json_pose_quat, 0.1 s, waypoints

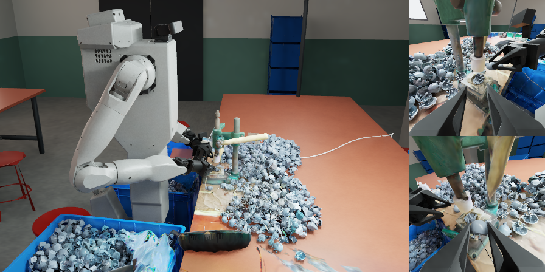R 307 51 98, 65 70 -30, 69 -71 -17, 34. L 286 166 101, 61 -77 -19, -78 -62 0, 38. Camera 466 -1688 899, -10 93 -34, 99 11 0
{"right": {"position": [0.307, 0.051, 0.098], "rotation": [0.286, -0.766, -0.255, -0.516], "gripper": 0.034}, "left": {"position": [0.286, 0.166, 0.101], "rotation": [0.276, 0.694, -0.336, 0.575], "gripper": 0.038}}

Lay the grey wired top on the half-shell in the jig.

{"right": {"position": [0.311, 0.059, 0.096], "rotation": [0.286, -0.765, -0.256, -0.516], "gripper": 0.028}, "left": {"rotation": [0.279, 0.692, -0.337, 0.574], "gripper": 0.040}}
